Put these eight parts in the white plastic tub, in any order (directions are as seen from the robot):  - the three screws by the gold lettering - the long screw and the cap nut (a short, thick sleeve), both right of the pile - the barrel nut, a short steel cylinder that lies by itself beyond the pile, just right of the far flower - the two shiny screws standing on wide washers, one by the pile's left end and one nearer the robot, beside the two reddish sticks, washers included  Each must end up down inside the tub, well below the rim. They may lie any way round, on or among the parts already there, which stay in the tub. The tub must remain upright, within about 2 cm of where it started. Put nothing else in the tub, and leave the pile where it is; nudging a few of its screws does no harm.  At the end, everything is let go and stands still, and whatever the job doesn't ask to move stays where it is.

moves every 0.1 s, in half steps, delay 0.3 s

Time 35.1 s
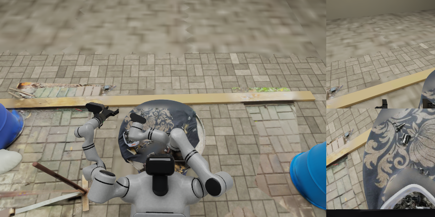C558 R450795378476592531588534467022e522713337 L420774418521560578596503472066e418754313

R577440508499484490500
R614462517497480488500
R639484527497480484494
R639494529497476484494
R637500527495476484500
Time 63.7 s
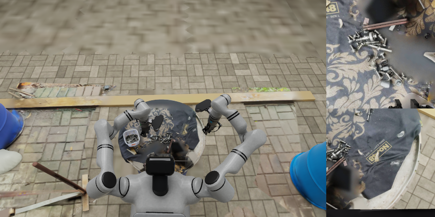C558 R571769373500600500587500550016e601699332 L477792379500600500452500412021e435714348

hold
hold
L508518495500504500500
L515532491
L515540489498504500500
L513536491
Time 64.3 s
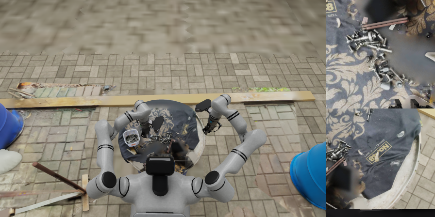C558 R571769373500600500587500550016e601699332 L477794379500600501451501413021e435716347

L506526496
L504522498
L500520500
L502518498
L502514498
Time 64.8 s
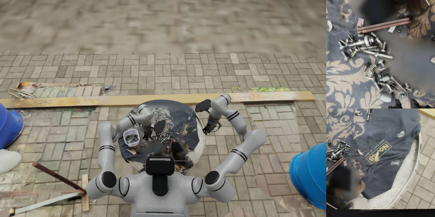C558 R571769373500600500587500550016e601699332 L480802377500600500450500413021e437720347

L500516498
L498512500
L500508500
L502504500
L504502498
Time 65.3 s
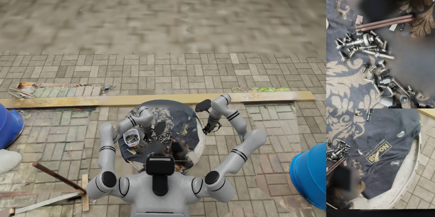C558 R571769373500600500587500550016e601699332 L480806377500600500450500413021e437721346

L504502498
L504500498
hold
L504500500
L502502500500502502494
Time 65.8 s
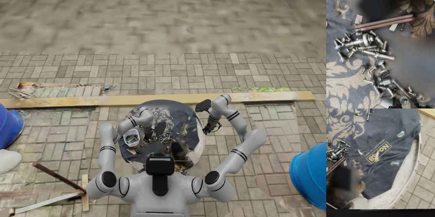C558 R571769373500600500587500550016e601699332 L480806377500600500450500413021e438722346

L502504500500502502494
L502502500500500500481
L500502498500500500484
L500502498500500500486
L500500500500500500486
